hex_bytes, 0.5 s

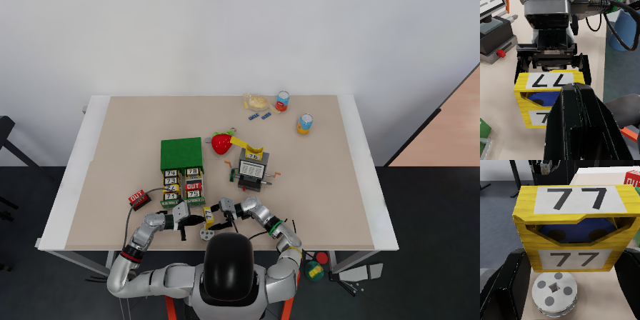R -92 1016 343, -95 19 -26, -25 8 96, 62. L -109 954 324, 91 37 20, 25 -9 -96, 0. Camera 1107, 2 86 51, 100 -2 0

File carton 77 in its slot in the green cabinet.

6938C86B46804C58404F37DC76F88E7BF6D384DB72
